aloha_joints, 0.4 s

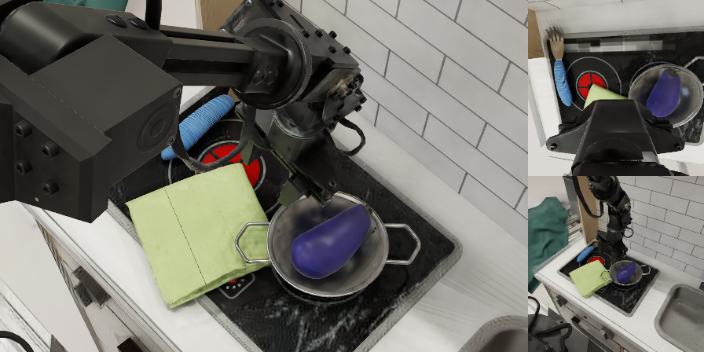R joints 7 16 29 17 45 -4, 286 69 73, -2 20 -98, -2 -98 -20, 37. Camera 38 -175 649, 35 37 -86, 72 -69 0
[0.121, 0.285, 0.510, 0.301, 0.785, -0.076, 0.67]

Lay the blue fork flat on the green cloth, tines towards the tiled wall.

[0.322, 0.313, 0.428, 0.169, 0.795, 0.190, 0.75]
